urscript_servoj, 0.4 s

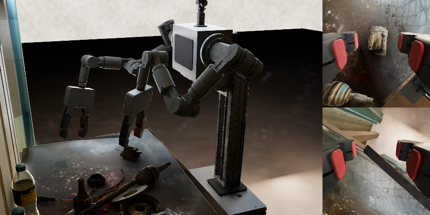R joints 156 -98 76 35 13 -83 -104, 728 -324 17, 26 14 -96, -84 -45 -30, 106. L joints -124 -110 157 -99 -21 115 -31, 459 29 108, 15 -18 -97, -79 -62 0, 106. Torso joints 579. Base. Camera 814 1572 856, -30 -89 -34, -95 32 0
servoj([2.7209, -1.7072, 1.3344, 0.6086, 0.2336, -1.4566, -1.8177]) # right
rq_move(0) # right
servoj([-2.1569, -1.9205, 2.7318, -1.7195, -0.3628, 2.0036, -0.5423]) # left
rq_move(0) # left
set_torso([0.579])
set_base([0.000, 0.000, 0.0000])

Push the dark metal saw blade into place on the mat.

servoj([2.7190, -1.7072, 1.3344, 0.6022, 0.2336, -1.4483, -1.8197]) # right
set_base([0.000, 0.000, 0.0001])
